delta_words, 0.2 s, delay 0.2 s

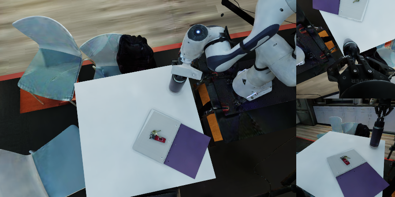R 178 971 424, 0 100 -1, -97 0 24, 23. Camera 1244, 0 96 27, 100 0 0

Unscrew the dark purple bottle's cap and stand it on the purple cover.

R left 4 down 6 away 1 tipaway 0 open 15
